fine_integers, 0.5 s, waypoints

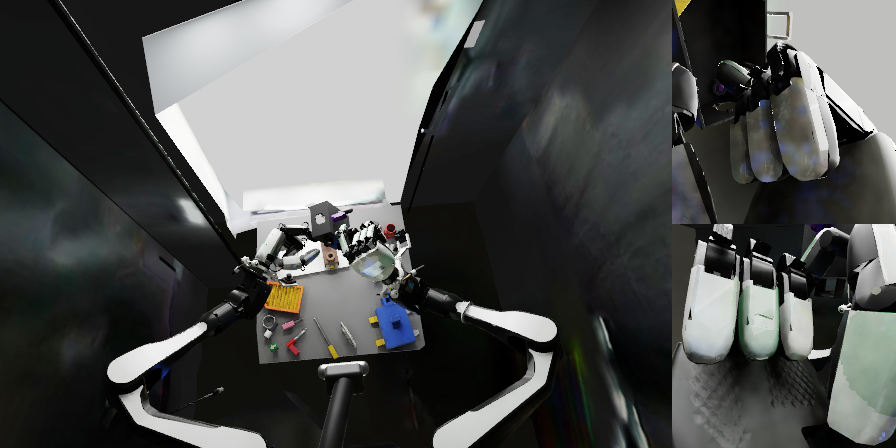R 475 -16 306, 46 79 -40, 3 -47 -88, 11, tips 48 86 67, 52 52 73, 23 78 2, 36 76 -13, 48 75 -28. L 455 64 264, 5 -92 38, 100 6 2, 16, tips 30 -96 63, 34 -58 69, 9 -85 -1, 27 -83 -16, 40 -82 -29. Camera 74 8 1189, 43 0 -90, -4 -100 -2
47522,-1622,30587,-20054,2631,-5141,1101,4752,8583,6662,5220,5215,7314,2266,7773,165,3609,7571,-1339,4839,7476,-2846,45510,6356,26416,8967,9208,-13022,1588,2981,-9639,6332,3410,-5769,6853,943,-8511,-120,2657,-8265,-1629,3965,-8159,-2862

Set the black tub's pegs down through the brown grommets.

47780,-1100,30242,-19913,2616,-5135,0,4752,8580,6660,5220,5221,7312,2265,7772,165,3608,7571,-1340,4841,7477,-2843,45501,6349,26413,9032,9201,-12994,1356,2981,-9649,6335,3411,-5765,6855,943,-8511,-121,2657,-8265,-1629,3964,-8159,-2862
